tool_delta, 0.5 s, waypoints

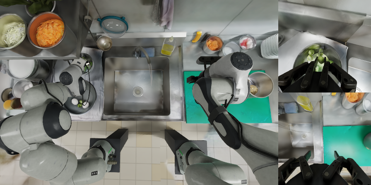R 304 777 154, -1 100 0, 100 1 -1, 88. L -462 953 350, -12 82 56, 97 -2 24, 26. Camera 1018, -5 99 12, 100 5 0

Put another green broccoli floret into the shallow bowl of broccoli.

R499499500500500500499 L496500499501499500482
